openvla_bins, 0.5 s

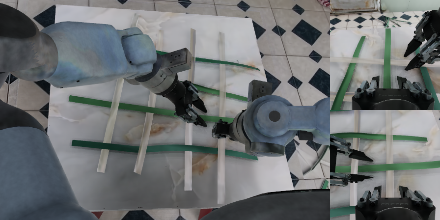R 145 65 987, -15 16 98, 98 18 12, 40. L 100 19 1008, 56 46 69, -6 85 -52, 40. Camera 862, 19 -49 -85

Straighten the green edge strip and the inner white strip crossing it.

133 117 104 143 96 80 99 115 124 86 128 87 85 100
